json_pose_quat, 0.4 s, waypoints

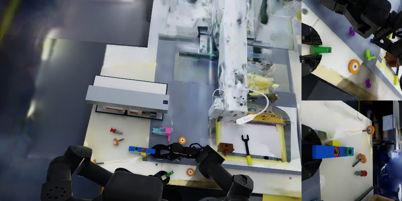R 318 -50 26, 3 89 -46, 100 -3 0, 26. L 194 -126 21, 45 -61 -66, -81 -59 -1, 19. Camera 62 -41 1441, 37 2 -93, 9 -100 1
{"right": {"position": [0.318, -0.050, 0.026], "rotation": [0.361, -0.614, -0.595, -0.371], "gripper": 0.026}, "left": {"position": [0.194, -0.126, 0.021], "rotation": [0.185, 0.810, -0.416, 0.370], "gripper": 0.019}}

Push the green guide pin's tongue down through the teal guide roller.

{"right": {"gripper": 0.019}, "left": {"position": [0.200, -0.110, 0.060], "rotation": [0.159, 0.782, -0.488, 0.354], "gripper": 0.000}}
